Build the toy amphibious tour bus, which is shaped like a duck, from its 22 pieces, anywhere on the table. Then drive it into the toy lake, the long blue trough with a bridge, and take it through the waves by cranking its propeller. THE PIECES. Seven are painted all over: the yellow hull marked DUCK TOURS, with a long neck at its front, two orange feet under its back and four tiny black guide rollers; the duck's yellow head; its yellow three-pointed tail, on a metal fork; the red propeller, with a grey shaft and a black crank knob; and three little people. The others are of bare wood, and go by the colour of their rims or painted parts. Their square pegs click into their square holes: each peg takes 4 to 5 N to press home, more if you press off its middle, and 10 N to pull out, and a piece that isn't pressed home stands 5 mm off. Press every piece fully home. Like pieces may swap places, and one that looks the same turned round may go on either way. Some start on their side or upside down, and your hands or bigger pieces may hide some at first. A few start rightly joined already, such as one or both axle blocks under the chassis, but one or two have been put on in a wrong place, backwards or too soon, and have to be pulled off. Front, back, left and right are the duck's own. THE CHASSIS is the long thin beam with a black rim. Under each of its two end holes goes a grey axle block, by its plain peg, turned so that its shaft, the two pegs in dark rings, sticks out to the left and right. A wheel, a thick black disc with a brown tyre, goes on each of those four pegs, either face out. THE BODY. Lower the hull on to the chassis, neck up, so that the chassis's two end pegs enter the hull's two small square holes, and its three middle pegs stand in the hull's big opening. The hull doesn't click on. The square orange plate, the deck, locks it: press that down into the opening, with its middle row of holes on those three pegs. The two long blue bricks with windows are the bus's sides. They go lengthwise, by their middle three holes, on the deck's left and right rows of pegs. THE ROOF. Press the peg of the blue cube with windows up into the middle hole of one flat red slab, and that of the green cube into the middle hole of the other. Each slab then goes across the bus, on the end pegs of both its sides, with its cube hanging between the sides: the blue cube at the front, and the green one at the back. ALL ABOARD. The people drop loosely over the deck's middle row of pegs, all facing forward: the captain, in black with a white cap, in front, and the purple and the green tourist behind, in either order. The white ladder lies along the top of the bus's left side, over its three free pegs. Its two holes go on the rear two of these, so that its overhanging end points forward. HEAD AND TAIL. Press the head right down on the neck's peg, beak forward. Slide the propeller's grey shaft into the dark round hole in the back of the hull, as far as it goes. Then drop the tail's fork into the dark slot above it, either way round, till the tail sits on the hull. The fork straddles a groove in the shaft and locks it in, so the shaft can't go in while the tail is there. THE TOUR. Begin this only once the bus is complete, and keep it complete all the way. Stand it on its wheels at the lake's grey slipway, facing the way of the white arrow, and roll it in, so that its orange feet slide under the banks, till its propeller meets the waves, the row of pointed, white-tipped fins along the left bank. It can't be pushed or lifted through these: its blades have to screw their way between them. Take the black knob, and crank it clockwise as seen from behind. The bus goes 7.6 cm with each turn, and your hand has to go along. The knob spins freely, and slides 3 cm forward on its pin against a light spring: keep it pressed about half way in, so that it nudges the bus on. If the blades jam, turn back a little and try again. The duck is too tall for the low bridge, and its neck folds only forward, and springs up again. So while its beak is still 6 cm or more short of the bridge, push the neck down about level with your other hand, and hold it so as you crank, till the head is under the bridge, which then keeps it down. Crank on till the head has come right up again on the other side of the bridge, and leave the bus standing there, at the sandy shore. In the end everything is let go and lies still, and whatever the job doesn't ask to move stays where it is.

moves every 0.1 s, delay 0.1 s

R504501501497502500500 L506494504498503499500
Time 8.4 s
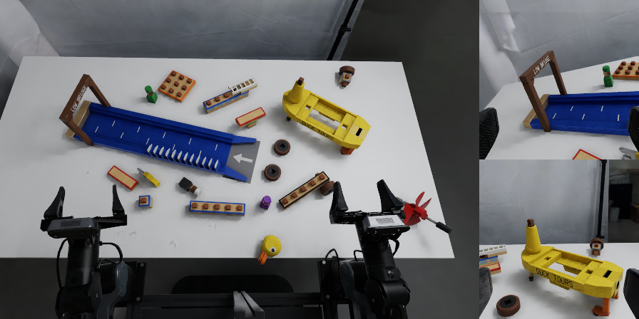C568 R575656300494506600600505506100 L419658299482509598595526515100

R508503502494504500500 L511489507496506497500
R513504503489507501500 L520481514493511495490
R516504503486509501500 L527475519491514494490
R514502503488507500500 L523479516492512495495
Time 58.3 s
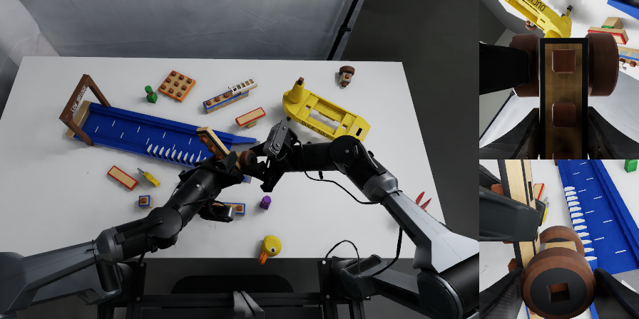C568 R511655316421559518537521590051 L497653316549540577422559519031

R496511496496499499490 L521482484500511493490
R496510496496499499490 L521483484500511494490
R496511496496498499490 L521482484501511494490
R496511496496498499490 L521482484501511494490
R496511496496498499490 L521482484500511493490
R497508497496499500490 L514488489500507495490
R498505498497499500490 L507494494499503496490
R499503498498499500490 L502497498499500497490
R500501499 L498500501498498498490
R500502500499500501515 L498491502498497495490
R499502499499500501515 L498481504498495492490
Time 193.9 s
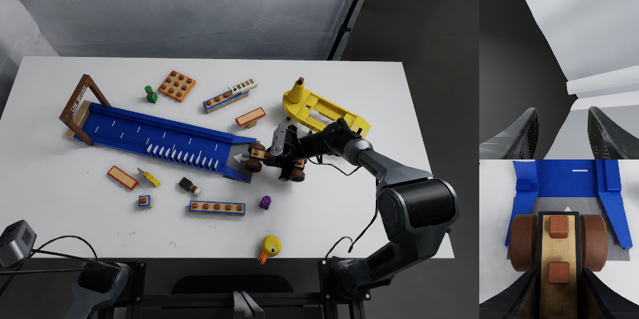C568 R526691333439578512522502597031 L421567283500448585456577547038

R506507507503503498490 L491541539480493495500
R506504506502503498490 L492543538480493496500
R505501506502503499490 L492544537480493497500
R505501506502503499490 L493546536480493498500
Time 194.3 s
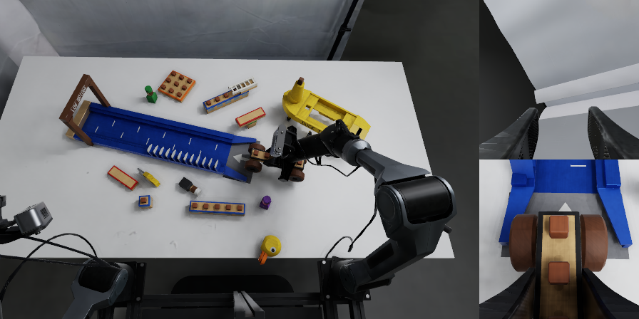C568 R526693334439578513522501597031 L420577293495464593459586531038

R505501505502502499490 L493547535480493498500
R505501505502502499490 L494548534481493498500
R506501505502502498490 L496549533481494499500
R506501505502503498490 L497550531481494499500
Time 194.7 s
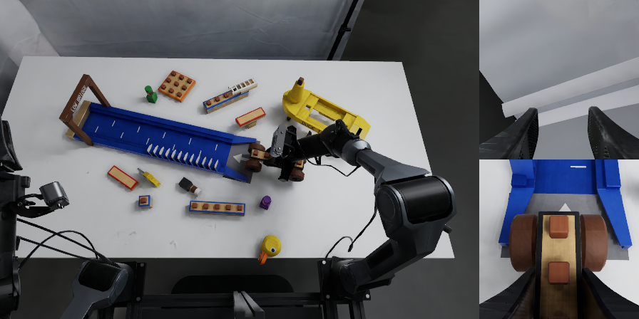C568 R526693334439578513522501598031 L419588303491481598459590514038

R505501505501503499490 L496549529481494500500
R506501505502503499490 L495537520486495500500
R506501505502503499490 L496534517487495500500
R505501505502503498490 L495532515488495501500
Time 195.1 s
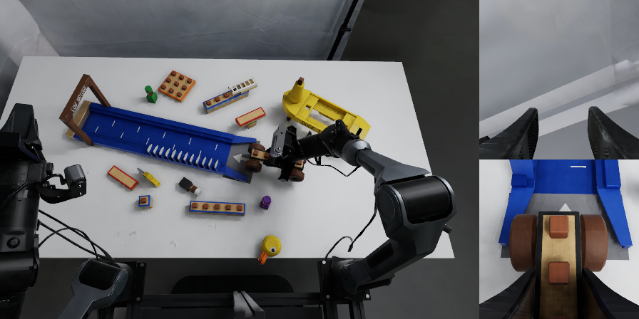C568 R526693334439578513522501598031 L420599311489496599459591499038

R506500506502503498490 L494533514489495501500
R506500506502503498490 L494530512490495502500
R506500506502502498490 L494526510491496502500
R505500505502502498490 L494520507493496501500
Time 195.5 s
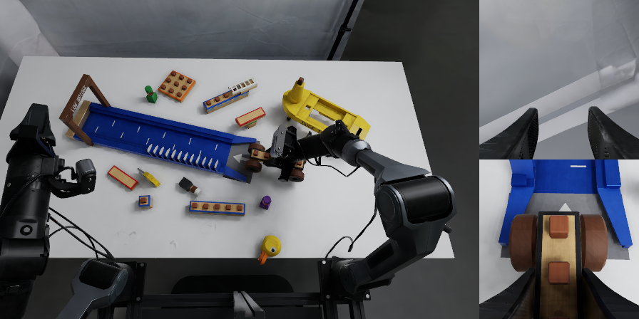C568 R526693334439578513522501597031 L420605314488503599459591492038

R505500505502502498490 L494519506493496501500
R505500505502502498490 L494519506494496501500
R506500506502502498490 L494520506493496501500
R506500506502502498490 L494521506493496501500
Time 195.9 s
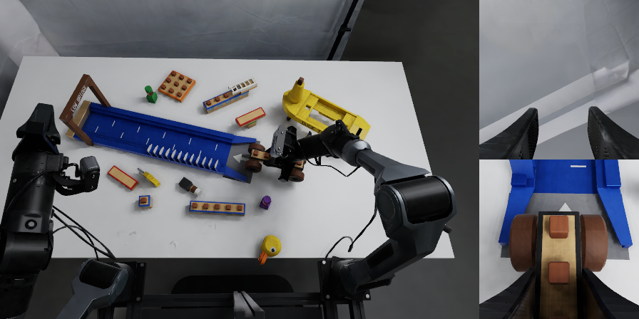C568 R526693334439578513522501597031 L420609316487507599458590488038

R505500505 L493520506493496501500
R505500505 L493518504494496501500
R504500505 L493516503495496501500
R504500505 L493513502496496501500
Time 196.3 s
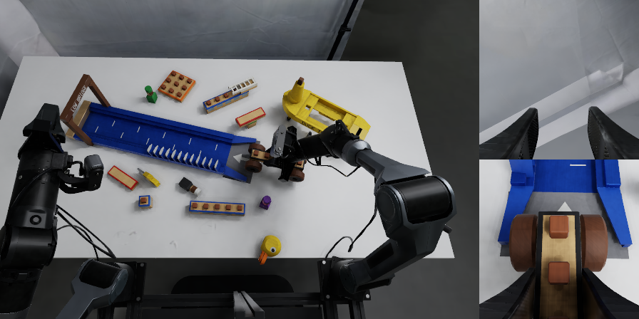C568 R527693334439578513522501598031 L421611317487510599458589485038

R504500505 L492512502496496501500
R504499505 L492512501496496501500
R504499505 L492512501496496501500
R504499504 L493512501496496501500
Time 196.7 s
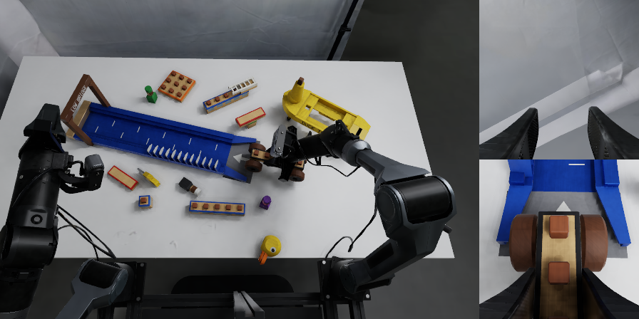C568 R527693334439578514523500597031 L421611318487510599458589485038

R503499504 L492512501496496501500
R503499504 L492512501496496501500
R503499504 L492511501496496501500
R503499504 L493511501496496501500
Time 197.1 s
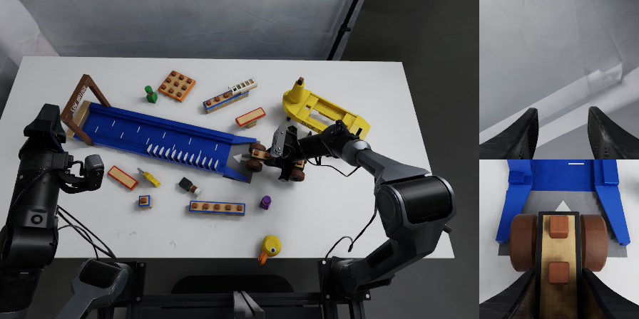C568 R527693334440579514523500597031 L421611318486511599458589485038

R503499504 L493512501496496501500
R503499503 L492511501496496500500
R502499502 L492511501496496501500
R501499501 L492511501496496501500
L493510501497496501500
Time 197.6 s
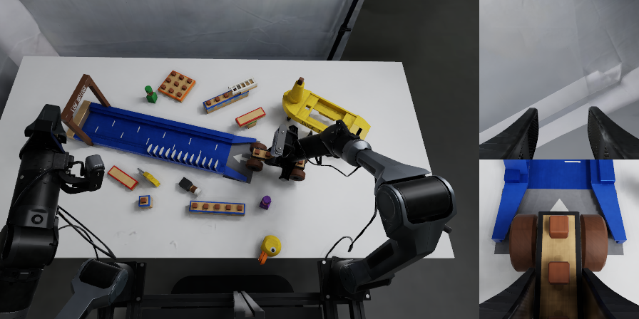C568 R527694335440579515524500597031 L421612317487511598458589484038

L492510501497496501500
L492510501497496501500
L492511501496496501500
L493511501496496501500
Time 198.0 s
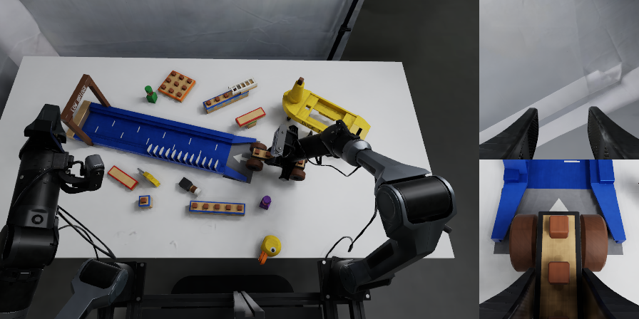C568 R527694335440579515524499597031 L421612317486511598458589484038

L492511501496496501500
L492511501496496501500
L492510501497496501500
L493510501497496501500
L492510501497496500500
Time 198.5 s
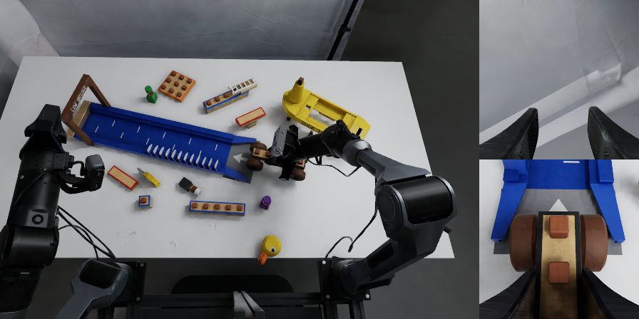C568 R528693335440579515524499597031 L421612317486511598458589484038

L492510501497496501500
L492511501496496501500
L493511501496497501500
R500502500 L492511501496497501500
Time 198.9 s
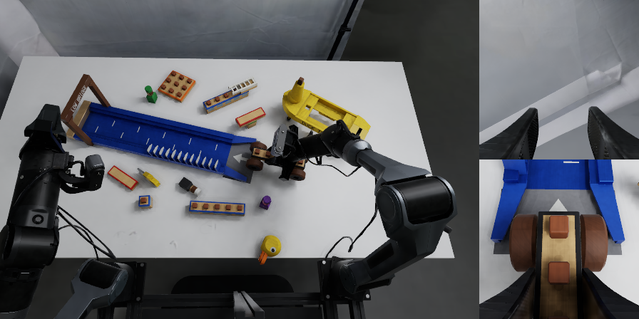C568 R528693335440579515524499597031 L421612317486511598458589484038

R500503500 L493510502497497501500
R500506500 L495509502498497501500
R500509499 L495508501498497501500
R499509499 L495509501497497501500
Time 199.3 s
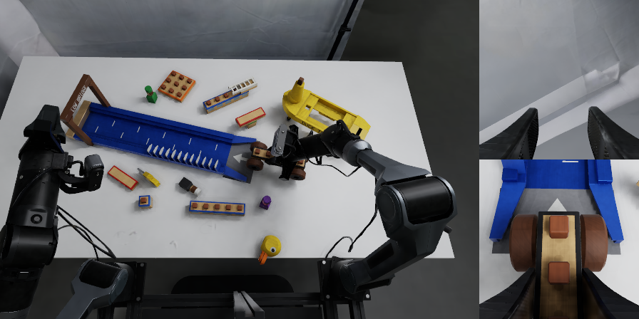C568 R528694335441579516524498597031 L420612318486511598458589484038

R499511498 L493510501497497501500
R499512498 L493510501497496501500
R499512498 L493510501497497501500
R499510498 L493510501497497500500
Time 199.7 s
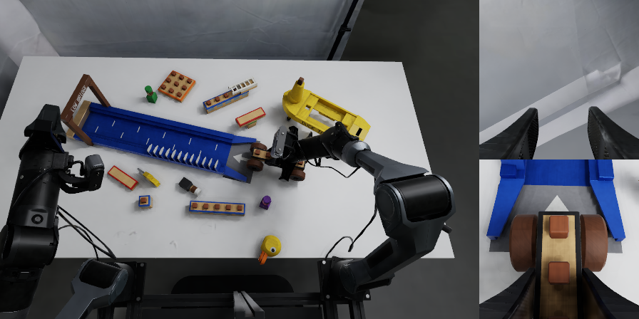C568 R528695335441579516524498597031 L421612318486511598458589484038

R499508498 L494510501496497501500
R499506498 L495510501497497500500
R499506498 L494509501497497501500
R499506498 L493509501497496501500
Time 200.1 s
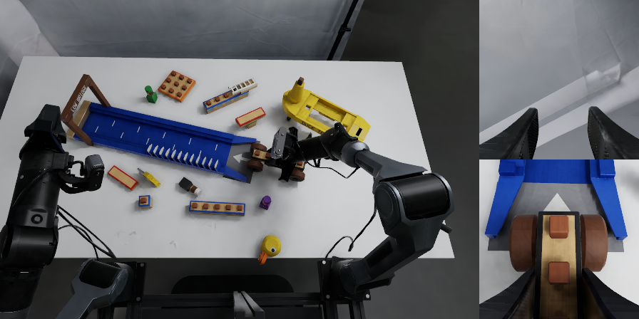C568 R528696335441579517524497597031 L421612318486511598458589484038

R499505498498501501523 L493510501497496501500
R499505498498501501523 L493510501497496501500
R499505498498500501519 L492510501497496501500
R499506498 L492511501496496501500
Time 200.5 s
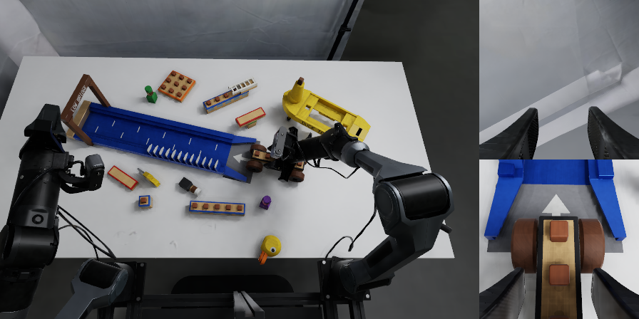C568 R528696335440578517525498597051 L421612318486511598458589485038

R499506497 L492511501496496501500
R499506497 L492511501496496501500
R499506497 L492511501496496501500
R499506497 L492511501496496501500
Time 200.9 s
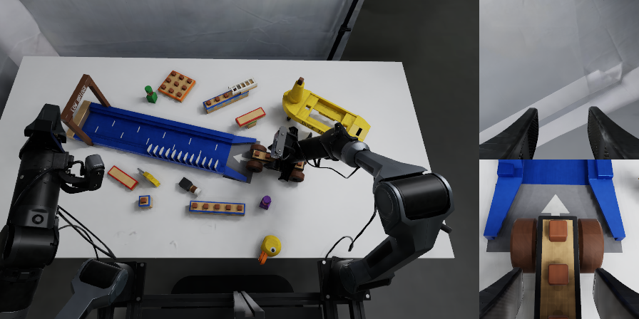C568 R528696336440578517524498597052 L421612318486511598458589485038

R499506497 L492511501496496501500
R499506497 L492511501496496501500
R499505497 L492511501496496500500
R499504498 L494510501497497500500
R499502498 L495509501497497500500
R499501498 L495508501497498501500
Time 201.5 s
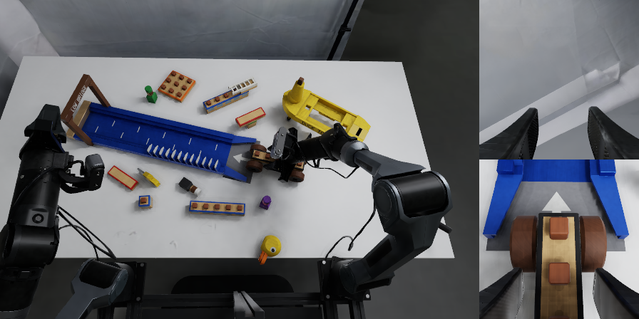C568 R528697335440578516524499597052 L420612318486512598458589483038

L494508500497497500500
L495507500498498501500
R499500498 L496506501
R499500498 L496506501
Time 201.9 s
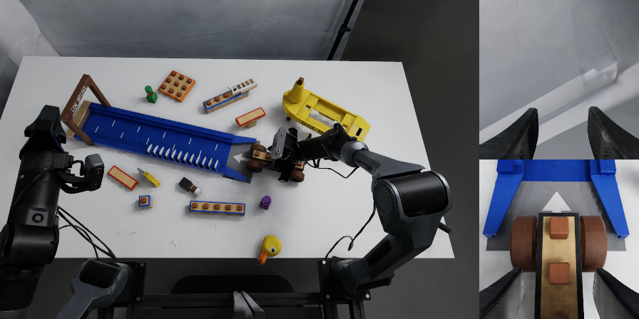C568 R528697335440578516525499597052 L420613318485513598458589482038

L497505501
L498505501
L498505501
L497505501
L497505501
L498505501
L498505501
L497505500
L497505500
L497505501
L497505501
L497505500
L497505500
L497505501
R504495499 L497505501
R508490498 L497505501
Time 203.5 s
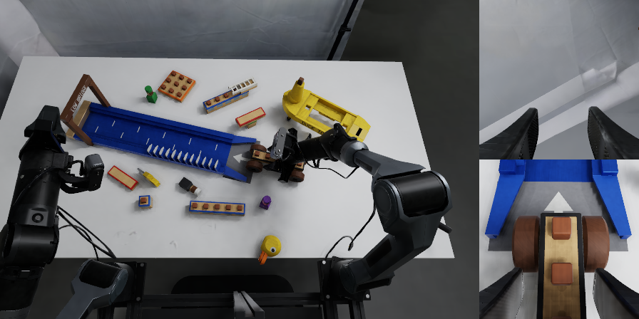C568 R528697335440578516524499597052 L420613318485513598458589482038

R514482497 L497505501
R519475497 L497505501
R520467503504501499500 L497505501
R519461510507501499500 L498505501
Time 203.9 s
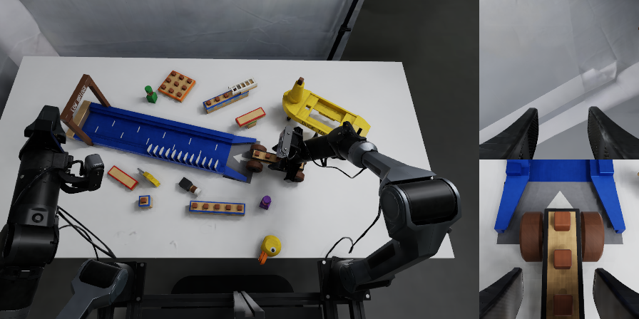C568 R531692334439578515524500597052 L420613318485513598458589482038

R518452524512502499496 L498505501
R517446534515504499500 L497505501
R521443540516506498491 L497505500
R525443542516508497493 L498505501
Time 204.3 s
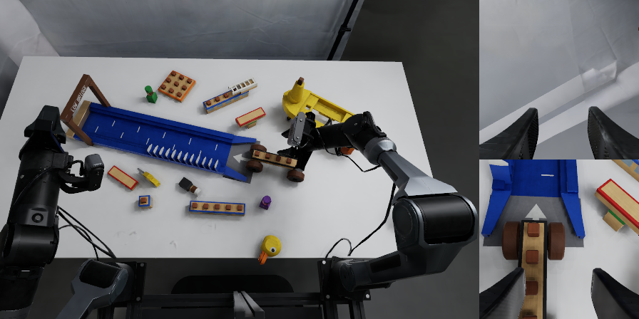C568 R537678341440576525527489596048 L420613318485513598458589482038

R535449540512510496488 L498505501
R542454538509512495491 L497505501
R545472531503513495490 L497505500
R545488524499513495494 L497505500
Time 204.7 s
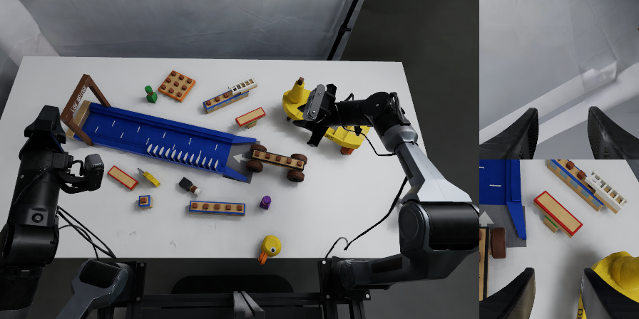C568 R547663354446574540536477590033 L420613318485513598458589482038

R540500518496511495500 L497505501
R537514512492510496500 L497505501
R535523508489510496500 L497505500
R532527505489510497500 L497505500
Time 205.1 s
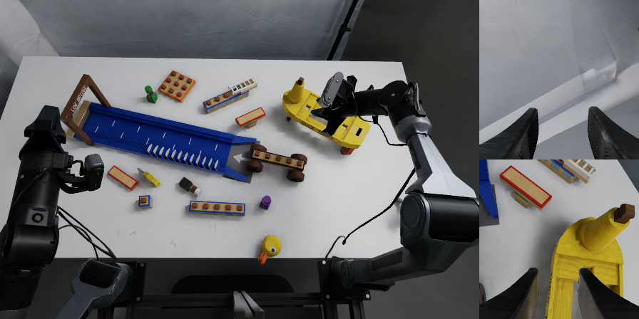C568 R559664359454579541545481587029 L420613318485513598458589482038

R525527502489508497500 L497505501
R519523500491506498500 L497505501
R514519499493504499500 L497505501
R512515499495503499500 L497505500
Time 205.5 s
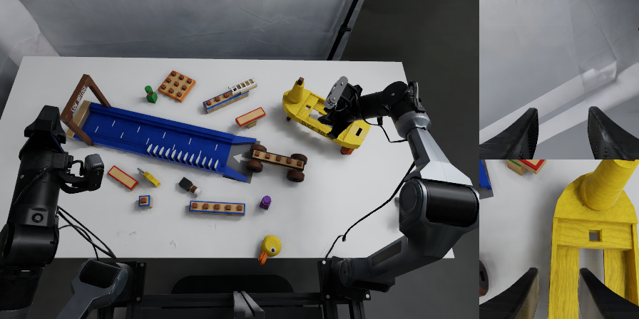C568 R566674358459585534551491585029 L420613318485513598458589482038

R510513500496503499500 L497505500
R508509500497502499500 L497504500
R506508499497502499500 L497503500
R506508499498501499500 L497503500
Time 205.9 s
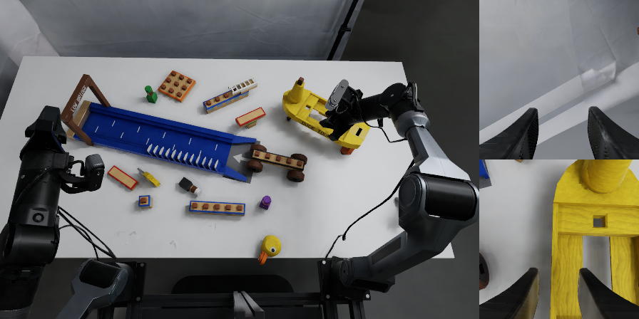C568 R568678358459586530553495585029 L420614318485513598458589481038

R506508498498501499500 L498503500
R506509498497501499500 L498503500
R505510498497501499500 L498503500
R505508499 L497503500
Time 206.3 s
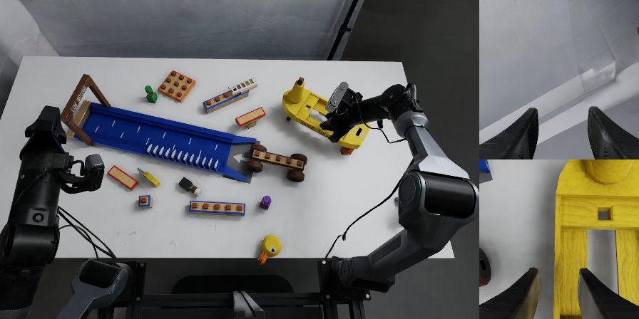C568 R568680357459587528553498584029 L420614318484513598458589481038

R505505500 L497503500
R504503501 L497503500
R504501501 L498503500
R504501501 L498503500
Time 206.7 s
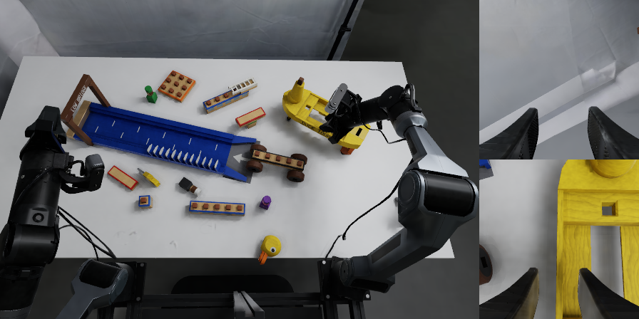C568 R569681356459588526554499584029 L420614318484513598458589481038

R504501501 L498503500
R504501501 L497503500
R504501501 L497503500
R504501502 L497503500
R503500502 L498503500
R502500502 L498503500
R501500502 L498503500
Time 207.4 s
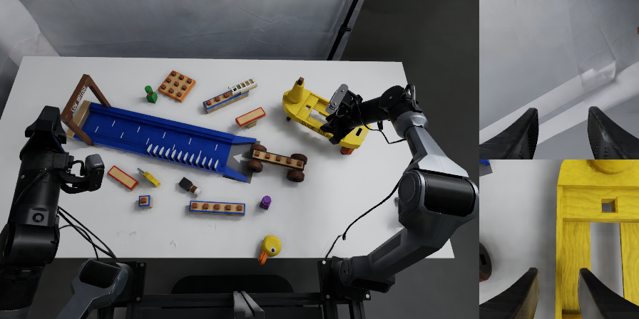C568 R569682356460588526554499584029 L419614318484513598458589481038

R501500502 L498503500
R501500502 L497503500
R501500502 L497503500
R501500502 L497503500
L498503500
L498503500
L498503500
L498503500
L499503500
L499503500
L498503500
L498504500
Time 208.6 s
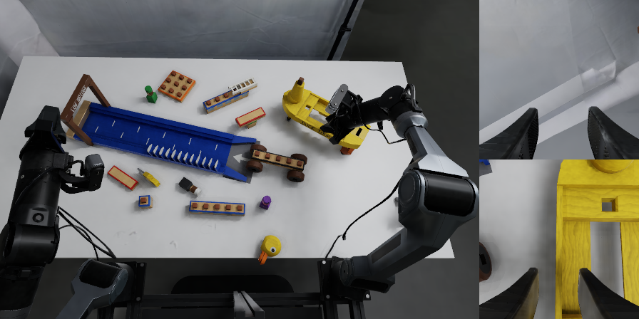C568 R569682356460588526554500584029 L419613318484513598458589481038

L498504500
L498503500
R497504502 L498503500
R494508504 L498503500
R491515506 L498503500
R488521506 L498503500
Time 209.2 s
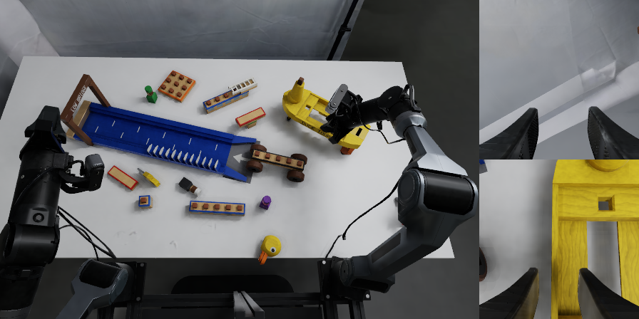C568 R570683357461588527555499584029 L419614318484513598458589481038

R486522506 L498503500
R486520505 L498503500
R487515504 L498503500
R489512503 L498503500
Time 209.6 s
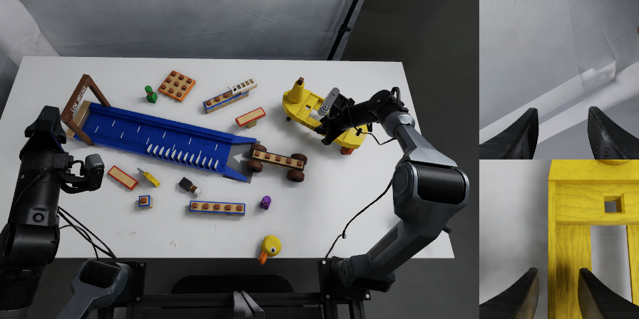C568 R567690359462588526555499583029 L419614318484513598458589481038

R490508502 L498503500
R492506501 L498503500
R493503500 L498503500
R494501500 L498503500
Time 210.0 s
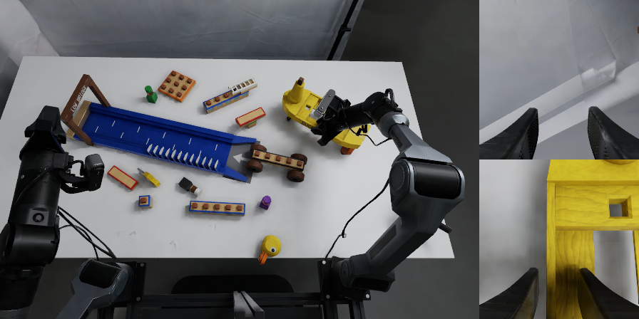C568 R566693360462588527555499583029 L419614318484513598458589481038

R494500499 L498503500
R494500499 L498503500
R494500499 L498502500
R494500499 L498502500
R494500499500499501470 L498502500
R495500499500499501470 L499502500
